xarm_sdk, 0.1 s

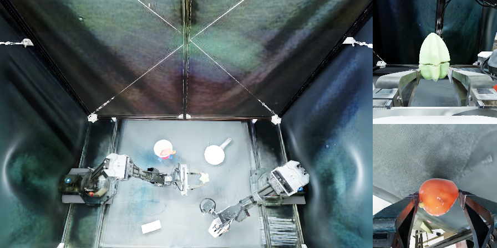R -200 -197 53, -10 -12 -99, 70 -72 2, 53. L 12 -93 142, 1 -98 18, -100 -1 0, 41. Camera -226 7 1235, 45 -1 -89, 0 -100 2
right.set_servo_cartesian([-200.1, -196.7, 53.4, 179.1, 8.9, 44.2])
right.set_gripper_position(707)
left.set_servo_cartesian([11.5, -93.4, 142.5, 0.9, -79.9, 89.5])
left.set_gripper_position(544)

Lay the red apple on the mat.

right.set_servo_cartesian([-203.2, -196.1, 44.2, 180.0, 8.9, 44.4])
right.set_gripper_position(163)
left.set_servo_cartesian([11.5, -93.4, 142.2, 0.9, -80.0, 89.4])
left.set_gripper_position(0)
